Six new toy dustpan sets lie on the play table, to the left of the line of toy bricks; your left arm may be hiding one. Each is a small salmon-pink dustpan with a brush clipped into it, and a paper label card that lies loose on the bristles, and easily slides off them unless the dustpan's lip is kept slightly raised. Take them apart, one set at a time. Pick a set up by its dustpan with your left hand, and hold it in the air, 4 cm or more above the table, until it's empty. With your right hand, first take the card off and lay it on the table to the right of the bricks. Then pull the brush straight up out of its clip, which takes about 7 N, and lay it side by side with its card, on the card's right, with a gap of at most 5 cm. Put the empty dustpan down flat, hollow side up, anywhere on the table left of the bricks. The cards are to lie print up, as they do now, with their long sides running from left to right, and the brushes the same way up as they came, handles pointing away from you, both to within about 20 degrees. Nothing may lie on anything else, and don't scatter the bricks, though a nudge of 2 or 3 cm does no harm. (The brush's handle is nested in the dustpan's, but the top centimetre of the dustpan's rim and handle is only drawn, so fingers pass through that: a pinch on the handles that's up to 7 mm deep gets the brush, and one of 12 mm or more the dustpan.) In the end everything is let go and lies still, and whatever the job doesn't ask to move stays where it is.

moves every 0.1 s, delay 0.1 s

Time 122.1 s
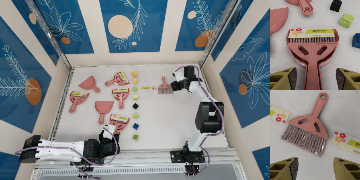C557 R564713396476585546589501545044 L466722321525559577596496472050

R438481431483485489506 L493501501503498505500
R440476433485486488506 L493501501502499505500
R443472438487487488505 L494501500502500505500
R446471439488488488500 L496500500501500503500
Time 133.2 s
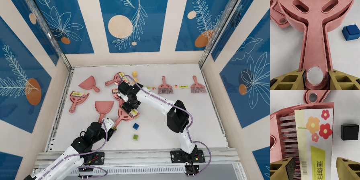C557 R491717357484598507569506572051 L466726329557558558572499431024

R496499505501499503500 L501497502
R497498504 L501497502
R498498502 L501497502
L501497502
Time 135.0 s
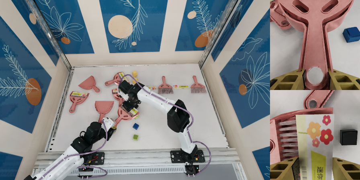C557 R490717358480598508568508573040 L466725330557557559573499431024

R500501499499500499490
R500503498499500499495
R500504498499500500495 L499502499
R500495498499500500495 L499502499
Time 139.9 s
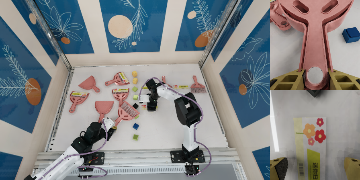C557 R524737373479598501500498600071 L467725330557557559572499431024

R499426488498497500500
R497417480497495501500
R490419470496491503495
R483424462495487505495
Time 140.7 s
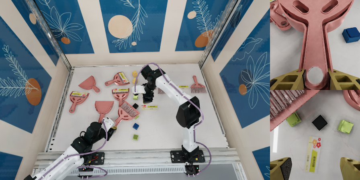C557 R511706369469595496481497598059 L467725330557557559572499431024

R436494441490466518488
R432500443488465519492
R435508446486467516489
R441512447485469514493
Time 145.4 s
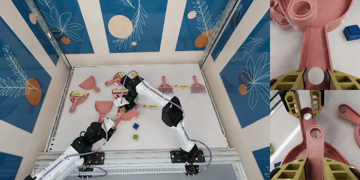C557 R480709348453579460437502578017 L466726330556558559572500431024

R506484495 L502496501
R505485496 L502496502
R505485496 L502496501
R505485496 L502496501
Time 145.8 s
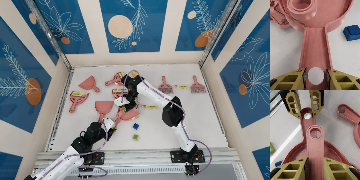C557 R480708348453578460437502578017 L466726330556558559572500431024

R505486496 L502496501
R503490498 L502496502
R501495499 L501496502
L501497501
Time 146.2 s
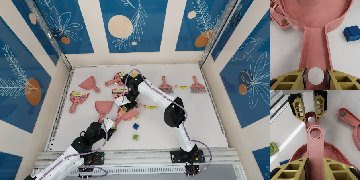C557 R481704346452578460436500577017 L466725330557557559572499431024

R499503501
R499503502
R499503502
R499503502
R499503501
R499503501
R499503501
R499503501
R499503501
R506502508500503499490
R512500514500505499490
R529499529499516499490
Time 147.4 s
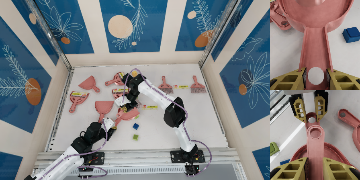C557 R482704347451578460437500577017 L466725330557557559572499431024

R545497541499525500490
R557500544500538501490
R558496545503547504490
R553499539506553505490
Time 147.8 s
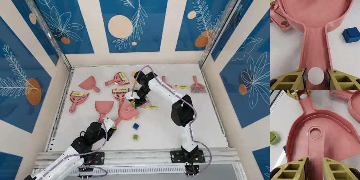C557 R498707357445578469459507591017 L466725330557557559572499431024

R547503541508558505490
R546509544509561504490 L500491499500499500490
R547511549509563504490 L500483498500498500490
R551510553510565504490 L498474492499491501490
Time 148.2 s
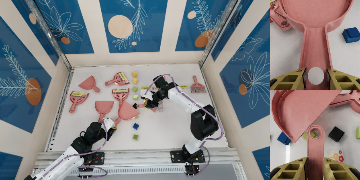C557 R517711360438578501511508599017 L467724330558556559572499431024

R555508555511566504490 L495470485497484503490
R557506554513567504490 L489480479495475505490
R561504553514568503490 L478493482493466507490
R563504552515568503490 L469510488493460510490
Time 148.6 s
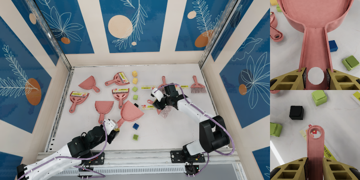C557 R536720369454579540570505571017 L474711320559555559573494432024

R566504551515568502490 L463515494495457512490
R561511546516561502490 L462521498500458510490
R556517541516555501490 L465523499503462507490
R541529532514540501490 L467535504505470504490
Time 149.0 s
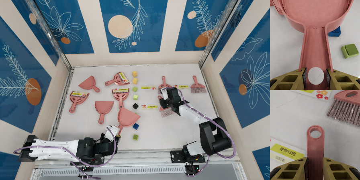C557 R551726377483577561597501525017 L471720312534568565590497456024

R530535525512528500490 L471542507506478503490
R520525520512519501490 L474545507504486503490
R514512520513513501490 L479543502502492504490
R512503516512511500490 L486530501502495503490
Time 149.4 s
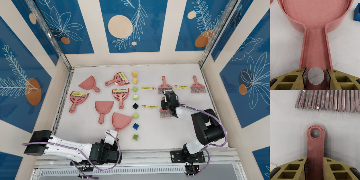C557 R555737380493576564600501510017 L466732312522570568596499471024

R512502511509509499490 L489522500501497503490
R512501507507508499490 L488513502502498504490
R512501506506508499490 L485508504503498506490
R512501505505508499490 L483506505505499508490
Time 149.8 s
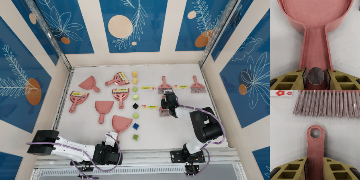C557 R555738382494573568600501508018 L467738310523572566596494473024

R512501505505508499490 L481506505505499509490
R510500505505507499490 L481506505505499509490
R508500504504505499490 L481506506505499509490
R505499503502503499490 L482505506505499509490
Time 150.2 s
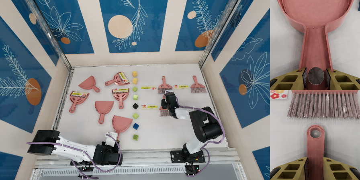C557 R557738383497571570600501503018 L467738310523571567596494473024

R503499502 L485503505504499507490
R501499501 L488501503503500506490
L491500503502500504490
R498499501 L494499502502500503490
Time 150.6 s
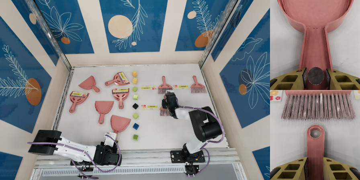C557 R558738383500570571600500500018 L464740311519571568597499474024

R498499501 L497499502
R498499501 L498499501
R498499501
R498499501
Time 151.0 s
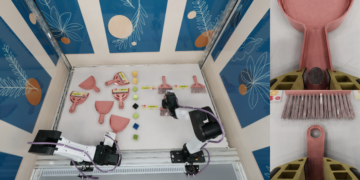C557 R558738383500570571600500500018 L463740311518570569597501474024

R499499501
hold
hold
R498499501
R499499501
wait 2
R499499501501500500521 L501499500500500499528
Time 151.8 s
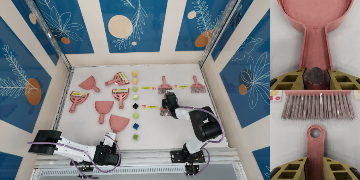C557 R558738383500570571600500500018 L463740311517570569597502474024

R499499501500500500521 L501499501500500499528
R499499501501500500518 L501499500500500500523
R499498501
R499498501
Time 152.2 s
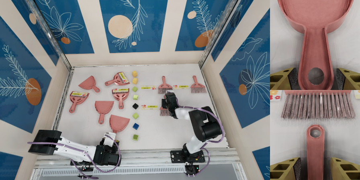C557 R558738383500571571600500500037 L463739312517570570597502474050

R499498501
R499498501
R499489501 L501492500
R499480501 L501483500
R500464501 L502466500
R500449500 L504452500
R498449497499498500500 L501454500
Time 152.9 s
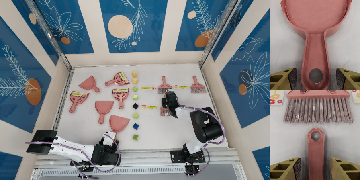C557 R558734384500570571600500500037 L464734311519570569597500474050

R496459491496496500500 L495463501500500503500
R482473477485486497500 L493477515501498505500
R467480464477476495500 L496484529502496504500
R450476455471466493509 L504489550503493502500
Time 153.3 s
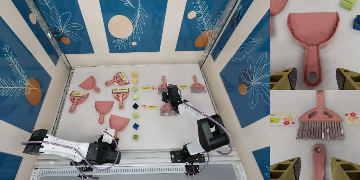C557 R555719385497571571600500505037 L463723314517569570597500476050

R443473447468460491509 L516492562504494499500
R444478441466458487509 L528495571504497496500
R449489437463458483500 L536496576505500495500
R461502436464463480505 L541496580506501494500
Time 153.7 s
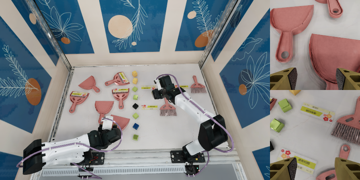C557 R532703379478584549589497545050 L459724336497568573600508497050

R472504438468468480500 L545488585509501490500
R488504447474476483500 L547479588512500487500
R497503456480483486500 L544477588514498486500
R505505466484490489500 L538480577513499488500
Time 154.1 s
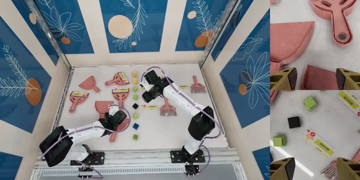C557 R522702370480594527575497566052 L464727355490567574599511503050

R508506473488494492500 L532483566511499489500
R508506478490496494500 L526484550510500490500
R507505481492497496500 L523485539508501491500
R506504483492497496500 L519487526507502492500
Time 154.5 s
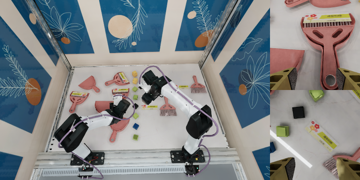C557 R522702367484596521571497570052 L469726372488562577599508509050

R505504484493497497500 L516489519506502492500
R504504486493498497500 L514490516505503493500
R503503489495498498500 L513490515505502493500
R502502493497499499500 L513491515504502493500
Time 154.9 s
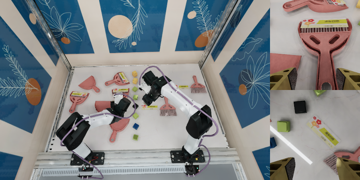C557 R523703364485597517570498571052 L470725374488561578599507509050

R501500496 L513491515504502493500
L513491513504502493500
L510492509504502495500
L507495505503502496500
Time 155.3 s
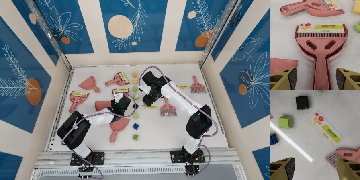C557 R523703363486598515569499572052 L472724377491560580600503509050

L504498503
hold
hold
L499502499
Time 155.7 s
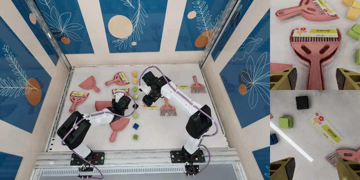C557 R523703363486598514569499572052 L474722378494558581600500507050

L498502498
L498502498
L498502499
L498501498
L498501499
L498502498
L498502498
L499508497498500501500
L499514495496500501500
L500529490492500500500
L500542484488500500500
L500546480486500499500
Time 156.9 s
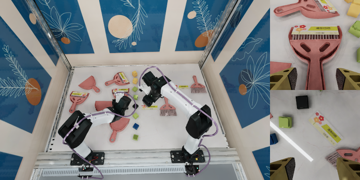C557 R523703363486598514569499572052 L474726377494560579600501507050

L501543477485500498500
L501532479488500498500
L500525481489500499500
L498519484491499500500
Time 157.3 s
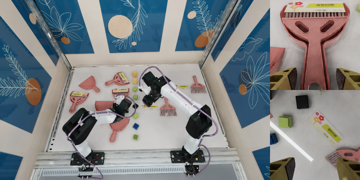C557 R523703362486598514569500572052 L474735374495568573600500507050

L498516486493499501500
L498513488494499501500
L498511489495500501500
L498510489495500502500
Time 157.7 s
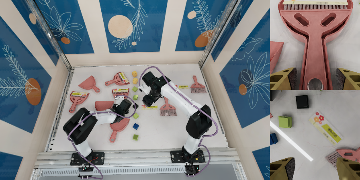C557 R523703362486598514569500572052 L474737373495570571600499507050

L498510490495500502500
L498509491496500502500
L499507493497500501500
L499505495
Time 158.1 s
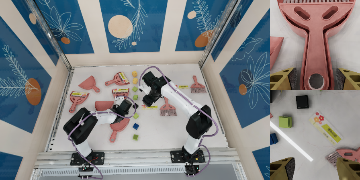C557 R523703362486598514569499572052 L473739371495572569600500508050

L499502498
hold
hold
hold
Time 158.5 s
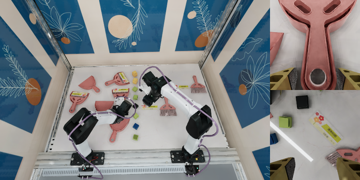C557 R523703362486598514569499572052 L473739370494573568600501508050

L500499501501500500460
L501499501501500500460
L500499501500500500469
L500500501500500500478
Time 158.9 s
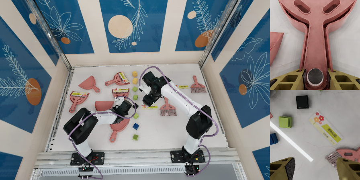C557 R523703362486598514569499572052 L473739370494573568600501508024

L500499501501500500478
L500499501501500500478
L500494505505500501490
L500489508510500501490
L499474512514500501490
L499458516517500501490
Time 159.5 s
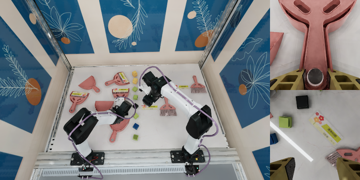C557 R523703362486598514569499572052 L473740370494572569600501507024

L499448515517501501490
L500439513518502499490
R493501499 L498443496517510498490
R485501498 L495453479515518498490
